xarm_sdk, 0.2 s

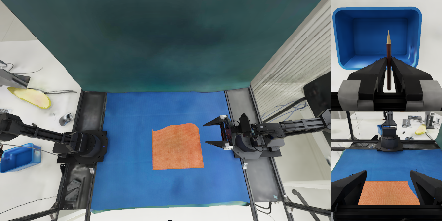R -5 -180 271, -2 100 -7, 100 2 0, 69. L -41 891 132, -28 -12 -95, -31 95 -3, 5. Camera -176 3 944, 40 0 -92, -3 -100 -2
right.set_servo_cartesian([-4.6, -180.4, 270.8, -178.5, -86.2, 89.4])
right.set_gripper_position(850)
left.set_servo_cartesian([-40.6, 891.0, 132.4, -178.5, -17.3, -162.1])
left.set_gripper_position(68)

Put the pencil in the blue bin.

left.set_servo_cartesian([-42.7, 890.1, 138.9, -179.6, -17.4, -161.3])
left.set_gripper_position(0)
